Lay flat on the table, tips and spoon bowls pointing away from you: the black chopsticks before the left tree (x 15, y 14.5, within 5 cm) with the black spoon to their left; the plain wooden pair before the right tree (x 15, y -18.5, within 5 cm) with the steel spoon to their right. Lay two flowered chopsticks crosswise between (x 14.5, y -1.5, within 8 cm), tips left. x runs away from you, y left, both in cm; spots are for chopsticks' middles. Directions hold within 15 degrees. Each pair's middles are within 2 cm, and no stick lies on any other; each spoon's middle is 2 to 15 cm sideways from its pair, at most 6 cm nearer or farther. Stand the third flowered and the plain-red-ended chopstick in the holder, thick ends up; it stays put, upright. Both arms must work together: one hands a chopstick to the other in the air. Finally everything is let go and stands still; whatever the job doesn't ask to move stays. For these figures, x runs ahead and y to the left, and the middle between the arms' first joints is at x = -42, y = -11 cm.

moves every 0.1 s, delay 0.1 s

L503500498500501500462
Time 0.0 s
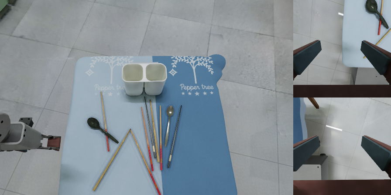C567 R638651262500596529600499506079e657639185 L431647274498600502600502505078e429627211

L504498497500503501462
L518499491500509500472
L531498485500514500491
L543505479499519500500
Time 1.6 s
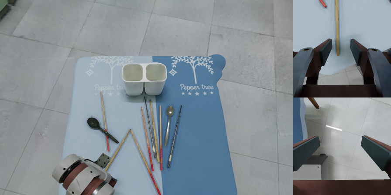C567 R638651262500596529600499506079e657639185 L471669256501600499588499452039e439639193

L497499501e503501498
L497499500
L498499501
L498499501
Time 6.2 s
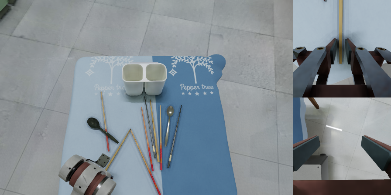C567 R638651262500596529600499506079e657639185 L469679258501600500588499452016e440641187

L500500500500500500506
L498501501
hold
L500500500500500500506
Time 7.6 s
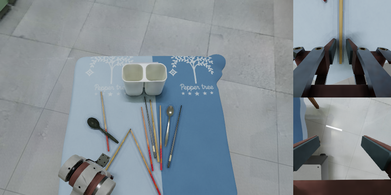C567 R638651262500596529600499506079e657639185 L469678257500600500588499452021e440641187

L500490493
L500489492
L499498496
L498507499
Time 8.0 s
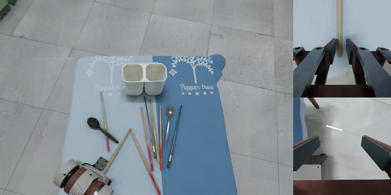C567 R638651262500596529600499506079e657639185 L469675255501600500588500452021e440641186

L497510499
L497511499
L497508499e503502495
L498505499e505501497
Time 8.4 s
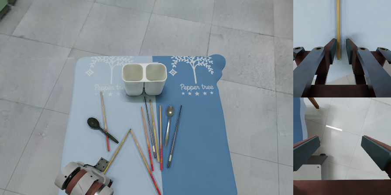C567 R638651262500596529600499506079e657639185 L467679254500600500588500452021e440642184

L500502499
hold
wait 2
L500501500499500501500
L500502500
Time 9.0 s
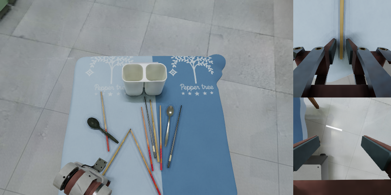C567 R638651262500596529600499506079e657639185 L467679254500600500588500452021e440642184

L501503500
L500505499
L500506499
L501507500
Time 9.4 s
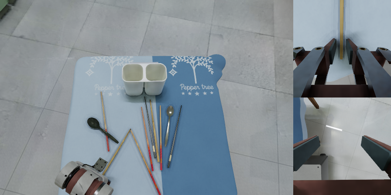C567 R638651262500596529600499506079e657639185 L467679254500600500588500452021e441642184

L501507500
L501506500
L501506500
L501507500
L501506501
L501507500
L501507500
L501506500
L502507500
L502506500
L501507501
L501507501
L501507500
L501507500500500500495
L501507500500500500495
L501507499499500500492
L501507500499500500492
L501507501500500500493
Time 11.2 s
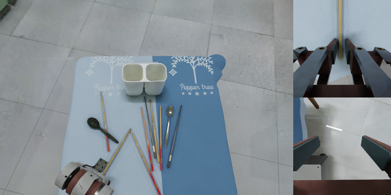C567 R638651262500596529600499506079e657639185 L468679254500600500588500452012e441642184

L501507501500500500495
L501507501500500500495
L499503500500499500495
L497506500500500501495
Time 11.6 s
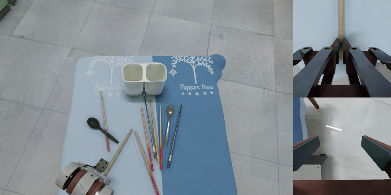C567 R638651262500596529600499506079e657639185 L468679254501600500587500452005e441642184

L500504499
L496504499
L500503500500500500506
L500503499
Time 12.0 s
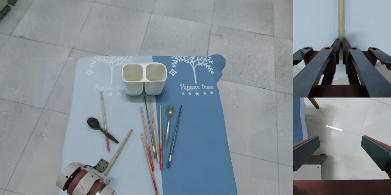C567 R638651262500596529600499506079e657639185 L468679254501600500587500452005e442642185

L500503499
L500503500
L500503500
L500503499
L500497499
L500491500
L503478501
L506467503500498500500
L525477509500495499500
L542490514501493499500
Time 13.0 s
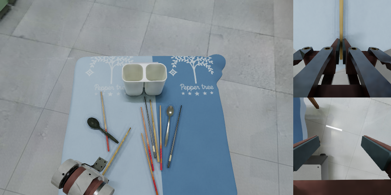C567 R638651262500596529600499506079e657639185 L471670255500600499590500455005e448640190

L555496517500491500500
L564498519500490500500
L568498519500490500500e536484523
L567499519500490500500e530481526
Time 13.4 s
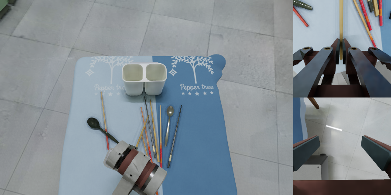C567 R638651262500596529600499506079e657639185 L498669263500600499596499470005e465634198

L565499521501490500500
L565499519500489500500
L567498518500489500500e531470528
L568498519500489500500e513463545
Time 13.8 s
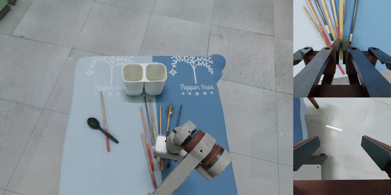C567 R638651262500596529600499506079e657639185 L528669273501600499599499488005e478622211

L562498521500490501500
L558498521500491501500
L540500517501494501500
L523502513502496501500
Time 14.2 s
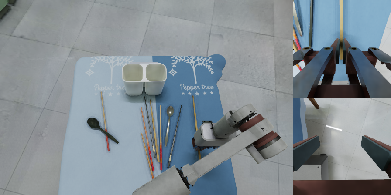C567 R638651262500596529600499506079e657639185 L552669281501600499600499501005e482606228

L512509506
L501514503
L500517500
L499516499
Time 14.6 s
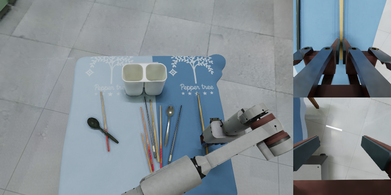C567 R638651262500596529600499506079e657639185 L555674282501600500600499504005e483599233

L499514499
L499512499
L499507500
L500504500
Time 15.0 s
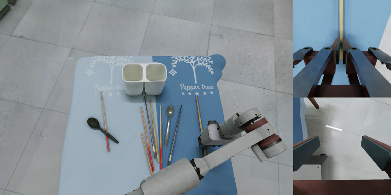C567 R638651262500596529600499506079e657639185 L555679282501600499600499504005e483600232

L500503500
hold
hold
hold
R496500501500500501460 L500501500500500500514
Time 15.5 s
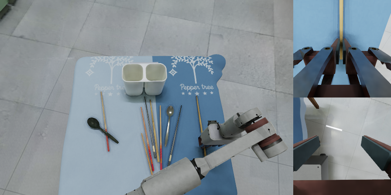C567 R638651262500596529600499506079e656639186 L555679282501600499600499504005e483600232

R492500501499500502460 L500501499500500500509
R474499504498499506461 L499491500500501500505
R458499507497499510481 L498482500
R445498510495499513500 L493476503
